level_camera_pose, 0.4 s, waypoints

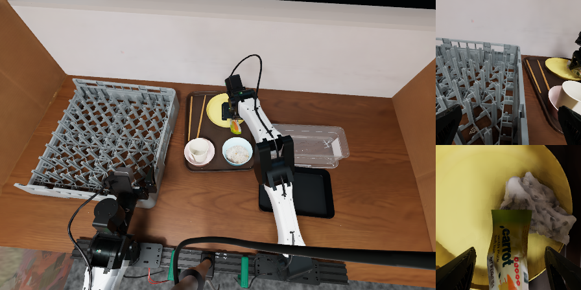R 75 794 557, -3 92 40, 100 1 4, 65. L -249 672 260, 9 15 98, 99 -7 -8, 91. Camera 849, 1 89 46, 100 -1 0
R519699389497592540600501504065 L438668315509515598599493492091

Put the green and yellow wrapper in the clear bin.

R519703388500593538600499503056
